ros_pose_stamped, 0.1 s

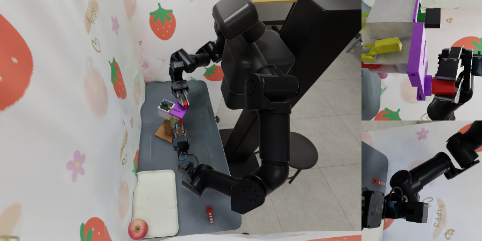R 249 39 308, -18 95 -25, 98 19 0, 22. L 283 107 201, 0 -100 -4, -100 0 0, 25. Camera 323 575 956, -5 -56 -83, -100 10 0
right_pose: {position: {x: 0.2494, y: 0.0391, z: 0.3076}, orientation: {x: -0.502, y: -0.609, z: -0.393, w: 0.472}}
right_gripper: {position: 0.0219}
left_pose: {position: {x: 0.2833, y: 0.1075, z: 0.2011}, orientation: {x: 0.510, y: -0.512, z: 0.489, w: 0.489}}
left_gripper: {position: 0.0249}

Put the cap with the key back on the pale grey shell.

right_pose: {position: {x: 0.2506, y: 0.0381, z: 0.3054}, orientation: {x: -0.502, y: -0.608, z: -0.393, w: 0.472}}
right_gripper: {position: 0.0000}
left_pose: {position: {x: 0.2834, y: 0.1074, z: 0.2012}, orientation: {x: 0.509, y: -0.511, z: 0.489, w: 0.490}}
left_gripper: {position: 0.0246}
